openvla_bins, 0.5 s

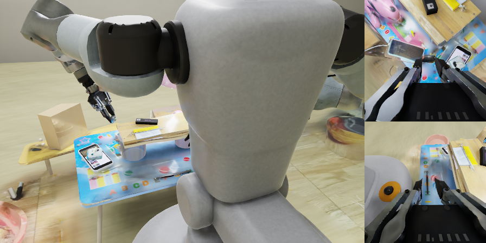R 22 64 969, -71 69 9, -34 -46 82, 29. L -270 -11 1146, 44 84 30, -33 47 -82, 29. Camera 663, 0 -87 -49

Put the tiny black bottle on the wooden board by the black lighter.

128 128 128 128 128 128 83 125 107 120 128 128 128 59
